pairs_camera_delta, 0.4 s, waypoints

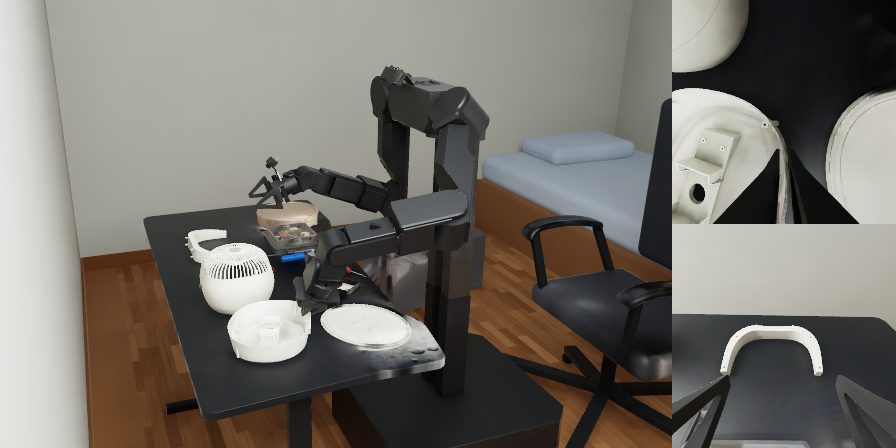R -245 -74 2130, -89 42 -16, -33 -35 88, 99. L -72 208 1651, -32 66 68, 93 9 36, 9. Camera 802, 0 -94 -34

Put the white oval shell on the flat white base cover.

R: position x=+2 y=+1 z=-2 grip=-1 | L: rotation rx=+0.9 ry=+0.6 rz=-0.2 grip=-9
